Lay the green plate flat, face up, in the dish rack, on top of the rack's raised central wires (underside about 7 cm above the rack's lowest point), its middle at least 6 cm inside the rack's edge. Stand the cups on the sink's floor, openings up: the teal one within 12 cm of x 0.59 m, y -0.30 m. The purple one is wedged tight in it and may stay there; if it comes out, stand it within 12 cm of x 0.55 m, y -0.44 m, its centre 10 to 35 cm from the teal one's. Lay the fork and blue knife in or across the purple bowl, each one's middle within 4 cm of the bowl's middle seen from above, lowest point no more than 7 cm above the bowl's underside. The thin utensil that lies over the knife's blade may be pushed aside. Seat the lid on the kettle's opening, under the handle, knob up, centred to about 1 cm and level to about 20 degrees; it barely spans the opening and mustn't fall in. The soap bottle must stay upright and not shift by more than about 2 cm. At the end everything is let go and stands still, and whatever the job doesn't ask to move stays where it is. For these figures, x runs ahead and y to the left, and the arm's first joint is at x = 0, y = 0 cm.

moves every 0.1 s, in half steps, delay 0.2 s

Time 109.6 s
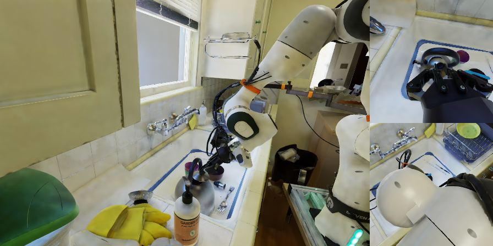C520 R520616415436574523532498595027e604475369

R477510508
R480512506
R482514505e472512490
R483516504e471512488
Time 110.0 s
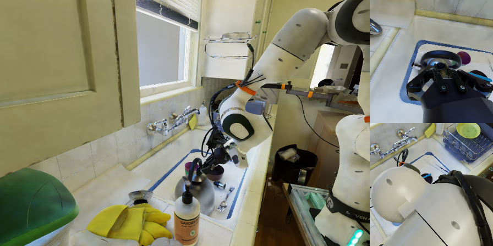C520 R517618416437574523532498595027e600476369

R485512503
R484508501
R486504504
R490500507496502505490
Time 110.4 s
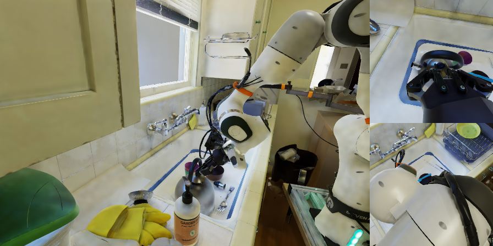C520 R516620416438575523532498595027e598477368

R490500507496502505490
R492500506496500505490
R492500503
R496500501
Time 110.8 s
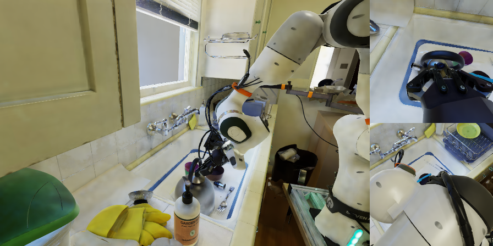C520 R516620416437574523532499595027e597478368

hold
hold
hold
hold
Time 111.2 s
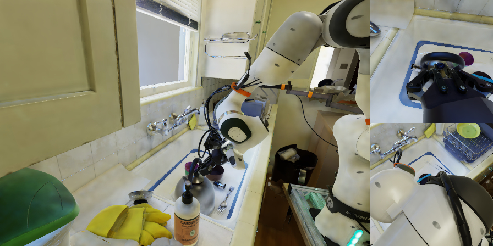C520 R515620416436574522532500595027e597478368

hold
R501500502500500500514
R500500500500500500509
R500500500500500500509
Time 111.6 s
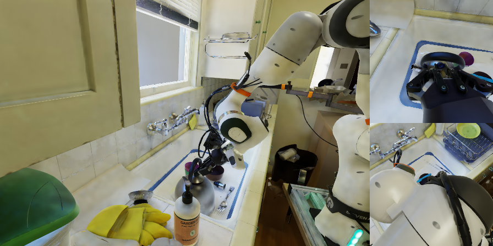C520 R515620417436574522532500595027e597478368

hold
hold
hold
hold
